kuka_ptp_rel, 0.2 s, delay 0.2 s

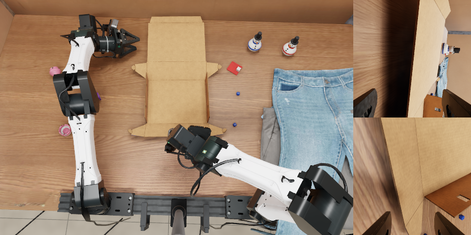R joints 58 81 44 -33 25 -31, 219 -48 91, 53 2 -85, 84 -12 52, 36. L joints 9 163 142 -47 66 -20, 591 185 59, 29 -88 -38, 6 -38 92, 56. Camera -8 6 910, 33 1 -94, 3 -100 0

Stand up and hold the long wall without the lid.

R: PTP_REL {A1 0.67, A2 -0.04, A3 -1.55, A4 2.10, A5 0.29, A6 -1.30}
R: GRIP(36.4)
L: PTP_REL {A1 -0.05, A2 -0.49, A3 -0.69, A4 0.58, A5 -0.02, A6 -0.11}
L: GRIP(55.6)
